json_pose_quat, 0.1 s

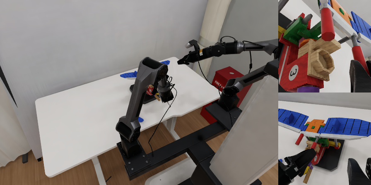R 265 -154 294, 68 42 -60, 39 -90 -19, 16. L 296 -21 178, 90 -32 -30, 1 -66 75, 11. Camera -392 449 840, 66 -33 -68, -45 -89 0
{"right": {"position": [0.265, -0.154, 0.294], "rotation": [0.174, -0.884, -0.143, -0.411], "gripper": 0.016}, "left": {"position": [0.296, -0.021, 0.178], "rotation": [0.344, 0.774, 0.223, 0.483], "gripper": 0.011}}

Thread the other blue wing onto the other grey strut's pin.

{"right": {"gripper": 0.015}, "left": {"position": [0.297, -0.021, 0.178], "rotation": [0.302, 0.796, 0.209, 0.481], "gripper": 0.000}}
